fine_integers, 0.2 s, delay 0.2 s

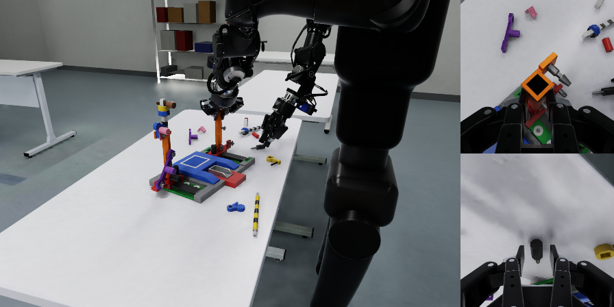R 328 -179 27, 38 32 -87, -65 76 0, 36. L 448 -42 149, 40 -57 -72, -81 -58 1, 22. Camera 28 912 470, 34 -85 -40, -93 -37 0
32772,-17865,2742,-9226,24764,2420,3629,44801,-4192,14950,23364,-11989,9352,2248

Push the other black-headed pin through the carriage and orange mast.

33169,-17431,1824,-9222,24745,2454,3580,44800,-4195,14951,23360,-11992,9358,0
